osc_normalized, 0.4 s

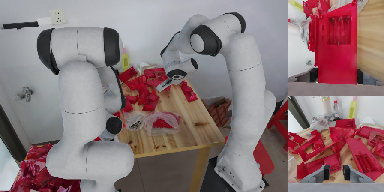R 578 -193 107, 49 42 -76, 57 -82 -9, 24. L 368 244 65, 65 17 -74, -71 -21 -67, 73. Camera -414 284 887, 74 -27 -62, -34 -94 0

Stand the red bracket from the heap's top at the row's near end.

[0.054, 0.030, -0.046, -0.065, -0.028, -0.006, 0.54, 0.002, 0.000, -0.053, 0.000, 0.000, 0.000, -0.72]
